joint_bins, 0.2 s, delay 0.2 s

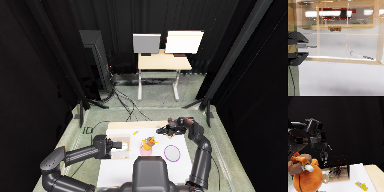R joints 83 -152 -32 -58 -142 64 82, 458 -117 232, -12 99 -2, -21 -5 -98, 0. L joints -112 70 -132 -136 25 60 -56, 321 303 108, -7 0 -100, -100 -1 7, 21. Camera -42 38 1211, 68 -4 -73, -3 -100 2

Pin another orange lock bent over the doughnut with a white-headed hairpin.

128 128 128 128 128 128 128 0 127 128 127 131 127 126 124 51
